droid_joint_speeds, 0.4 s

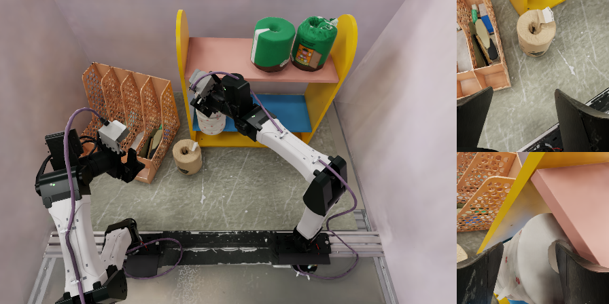R joints 42 100 96 -9 -4 -30, 409 54 347, 68 70 -21, 70 -53 48, 63. L joints 16 46 70 -68 43 32, 191 257 298, 70 -49 -52, -56 -83 2, 75. Camera -175 -5 946, 52 -3 -86, -1 -100 3

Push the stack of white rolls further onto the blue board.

[0.14, -0.42, -0.36, -0.04, 0.16, -0.01, 0.26, 0.00, 0.00, 0.00, 0.00, 0.00, 0.00, 0.15]
